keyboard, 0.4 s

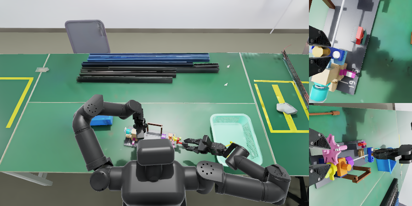R 199 1196 444, -80 50 33, 37 -1 93, 30. L -103 1236 544, -1 100 -1, -100 -1 -10, 21. Camera 1384, 0 84 54, 100 1 0

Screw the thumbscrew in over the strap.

L> a1 s1 e16 x21
